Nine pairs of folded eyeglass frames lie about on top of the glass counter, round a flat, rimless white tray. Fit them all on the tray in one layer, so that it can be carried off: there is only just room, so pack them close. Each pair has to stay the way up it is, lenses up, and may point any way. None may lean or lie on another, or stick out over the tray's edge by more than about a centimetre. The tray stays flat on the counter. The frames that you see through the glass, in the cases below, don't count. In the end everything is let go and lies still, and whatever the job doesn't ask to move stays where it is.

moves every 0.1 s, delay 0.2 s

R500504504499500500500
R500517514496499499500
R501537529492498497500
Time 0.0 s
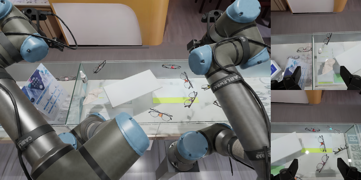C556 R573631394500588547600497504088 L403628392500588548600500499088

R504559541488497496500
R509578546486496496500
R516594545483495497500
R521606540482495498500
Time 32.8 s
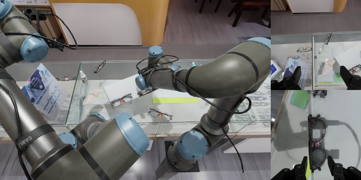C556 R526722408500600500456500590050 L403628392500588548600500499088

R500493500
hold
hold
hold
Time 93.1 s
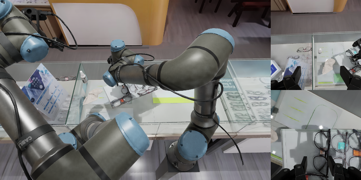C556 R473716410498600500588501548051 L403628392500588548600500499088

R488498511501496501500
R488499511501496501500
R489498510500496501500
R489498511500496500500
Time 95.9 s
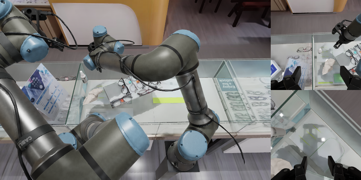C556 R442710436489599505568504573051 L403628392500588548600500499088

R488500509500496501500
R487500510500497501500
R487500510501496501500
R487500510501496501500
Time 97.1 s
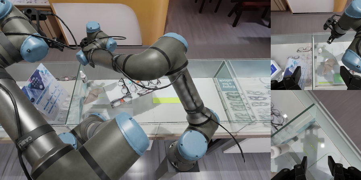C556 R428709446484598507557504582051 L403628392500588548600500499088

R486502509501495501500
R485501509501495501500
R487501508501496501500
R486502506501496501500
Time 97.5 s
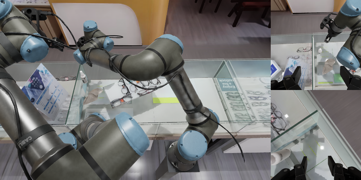C556 R422709449482598507552503585051 L403628392500588548600500499088

R485502505501496501500
R483502505502495501500
R484503505501495501500
R484503505501495501500
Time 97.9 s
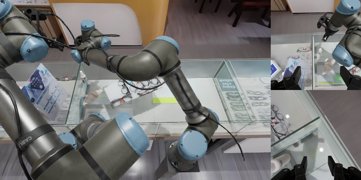C556 R417709452480598508548502588051 L403628392500588548600500499088

R484502506501495501500
R484502505502494500500
R485502504501495500500
R485503502501495500500
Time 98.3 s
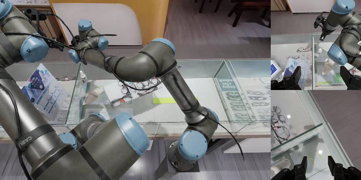C556 R411709454478597509542501591051 L403628392500588548600500499088

R485504500501495501500
R483504499501494501500
R483504499501494500500
R483504499500493500500
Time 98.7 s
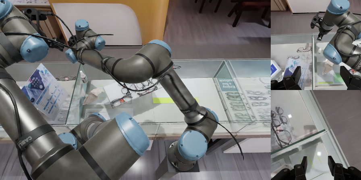C556 R406710454477597509536500593051 L403628392500588548600500499088

R483505499501493500500
R483504499501494500500
R487504499501496500500
R488504497500495500500
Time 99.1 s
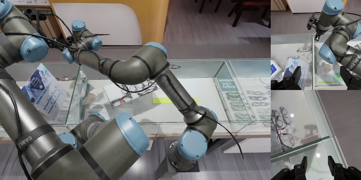C556 R400710454476597508529499596051 L403628392500588548600500499088

R488505494500494500500
R485505492500494500500
R485505491500494499500
R485505492500494499500
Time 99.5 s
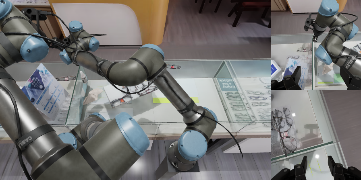C556 R395711453475597507523499597051 L403628392500588548600500499088

R485505491500493499500
R486506492500494500500
R490505494500495500500
R491505492500496499500
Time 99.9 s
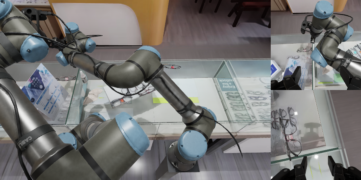C556 R390712450475597506515498599051 L403628392500588548600500499088

R491505490500495499500
R489506487500494499500
R489506488499494499500
R489505487499494499500
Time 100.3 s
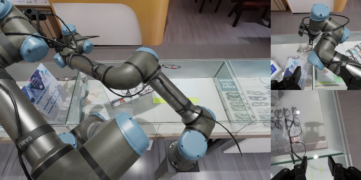C556 R387713447476597504509498600051 L403628392500588548600500499088

R489505488499495499500
R491505488500495499500
R491505490500496499500
R493504492500496499500
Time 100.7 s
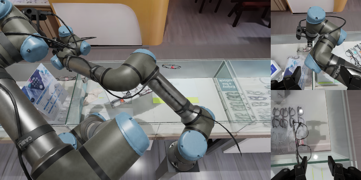C556 R383715442476597502502499600051 L403628392500588548600500499088

R495504493499497499500
R496504492499497499500
R496504492499497499500
R496504492500497499500
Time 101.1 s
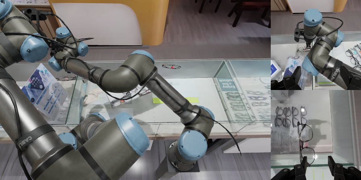C556 R381715440477597501498499600051 L403628392500588548600500499088

R496504493
R496504493500498499500
R497501495
R498502496500498499500
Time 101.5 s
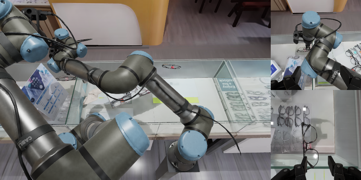C556 R380717437478598500495499600051 L403628392500588548600500499088

R498503496
R498502496500498499500
R498502496
R498503496
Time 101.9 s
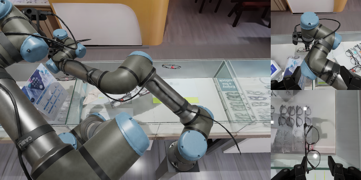C556 R379717435479598499493499600051 L403628392500588548600500499088

R498503497499499500500
R499503497
R499503497499498499500
R500503498
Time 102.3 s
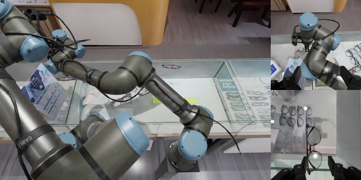C556 R378717434479598499492499600051 L403628392500588548600500499088

R498501498
R499503497
R498503497
R499503497500499500500
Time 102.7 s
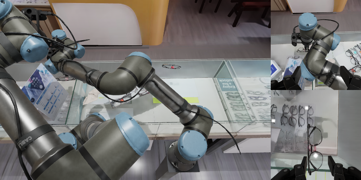C556 R378717433480598498490500600051 L403628392500588548600500499088

R498500497
R499501497
R499499498
hold
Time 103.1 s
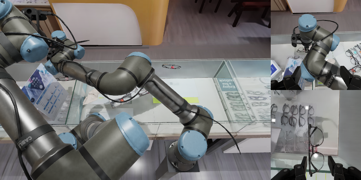C556 R378718433480598498490500599051 L403628392500588548600500499088

hold
hold
R500505500500499500512
R502511500500499500512
R502511500500499500512
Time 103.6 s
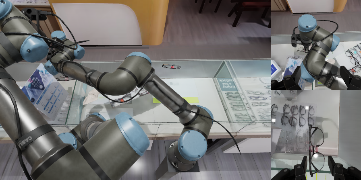C556 R377718432480598498490500599051 L403628392500588548600500499088

R502515500
R500514501
R501513501
R501514500
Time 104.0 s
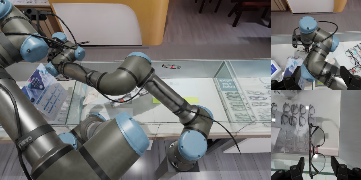C556 R378721432479598498489500599063 L403628392500588548600500499088

R501515500
R501518500
R501517500
R501514500
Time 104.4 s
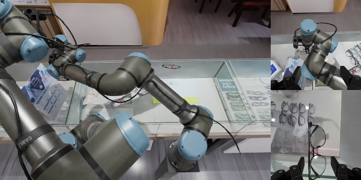C556 R378725432479598498489500599063 L403628392500588548600500499088

R501511500
R501509500
R501507500
R501506500500501499460
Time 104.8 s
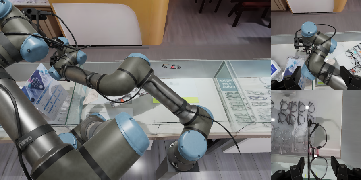C556 R378728432479598498489500599063 L403628392500588548600500499088

R501504500500501499460
R501504500500500499460
R501504500499500500460
R500504500500500500460
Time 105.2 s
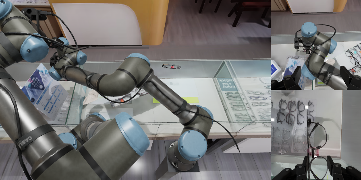C556 R378729432480598498489500599046 L403628392500588548600500499088

R501504500500500500460
R501504500
R502504500
R502504500
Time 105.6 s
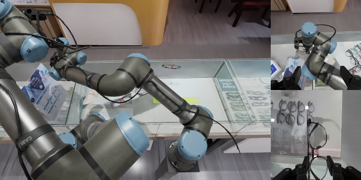C556 R377729432479598498489499599046 L403628392500588548600500499088

R502504500
R502503500
R502503500
R501497500
R501491500
R501489500
R500487500
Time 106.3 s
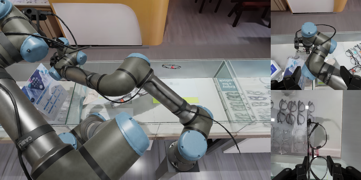C556 R378729432480598498489500599046 L403628392500588548600500499088

R500485501
R500483501
R500482501
R500483501
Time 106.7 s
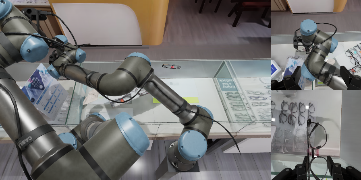C556 R378724432480598498489500599046 L403628392500588548600500499088

R500485501
R500491500
R500496500
hold
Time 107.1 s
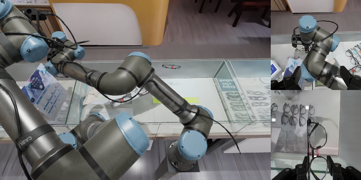C556 R378718432480598498489500599046 L403628392500588548600500499088

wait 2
R504499503500499500490
R513495512499496500490
R526490523498492500490
R540485535497488501490
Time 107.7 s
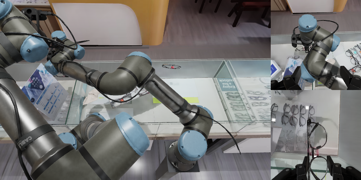C556 R378718433480598498488500599046 L403628392500588548600500499088

R551484541497485502490
R560479545496483503490
R566474545497482504490
R568472544497481505490
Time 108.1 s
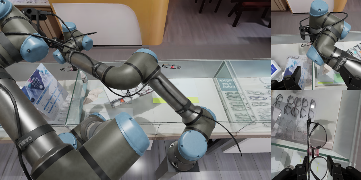C556 R393712445480597491473503596046 L403628392500588548600500499088

R568475539497482506490
R562475535497484507490
R555482527498487506490
R543482521499490505490
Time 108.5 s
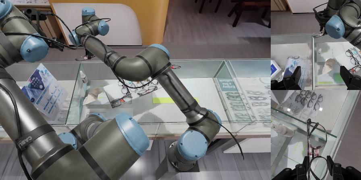C556 R416702461476596482451504587046 L403628392500588548600500499088

R528489512500493503490
R512494506500497502490
R503501501
hold
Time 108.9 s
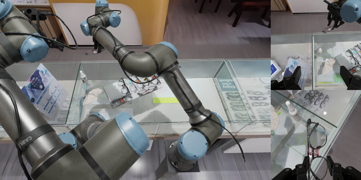C556 R430697468474594478441503581046 L403628392500588548600500499088

hold
hold
hold
R501501499500499500490
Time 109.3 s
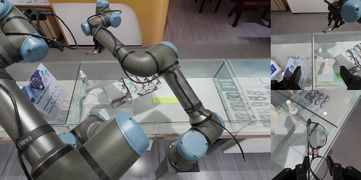C556 R430697468473594478441502581046 L403628392500588548600500499088

R501502494501495500490
R501504487502489500490
R501507478504483499490
R502509470505478499490
R506512463506474499490
R510513457506470499490
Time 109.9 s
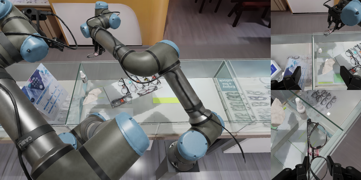C556 R431699463477594477430500571046 L403628392500588548600500499088

R514515452506467499490
R519516447505465499490
R524518444505464499490
R529519443504465498490
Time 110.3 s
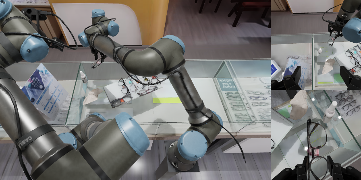C556 R436704448486596477408497540046 L403628392500588548600500499088

R532519444504465498490
R534518446502467498490
R535517450502469499490
R533516456501474499490
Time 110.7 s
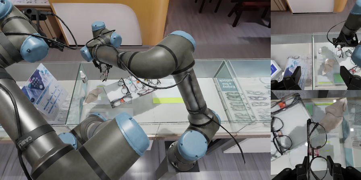C556 R447710428498598478400498497046 L403628392500588548600500499088

R530514463501478499490
R523510473500483499490
R514506483500489499490
R506503493500495499490
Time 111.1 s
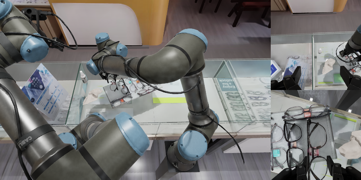C556 R459716413506598480406499465046 L403628392500588548600500499088

R501501498
hold
hold
hold
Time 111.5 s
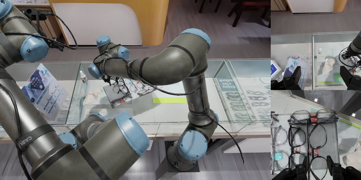C556 R462717410508598481409500459046 L403628392500588548600500499088

R499504500
R500509500
R500514500
R501518499
R500518500
R500518500
R500516500
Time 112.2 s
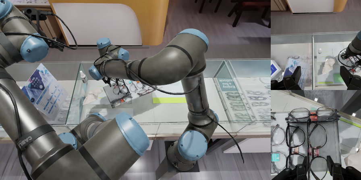C556 R462721410508598481409500459046 L403628392500588548600500499088

R501515499
R501512499
R501510499
R501507499
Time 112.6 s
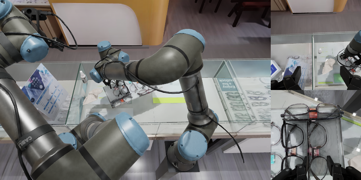C556 R462726410508598481409500459046 L403628392500588548600500499088

R501505499
R501503500
R500503500
R500502500500500500514
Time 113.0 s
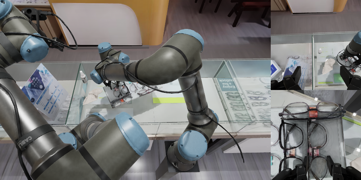C556 R462727410508598481409500459046 L403628392500588548600500499088

R500501500500500500505
R500495500500500500505
R501489500
R500484500
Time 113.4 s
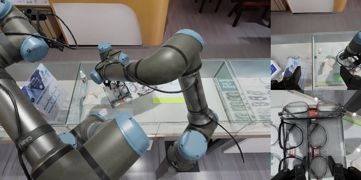C556 R462728410508598481409500459051 L403628392500588548600500499088

R500487500
R500487500
R500486500
R499483500
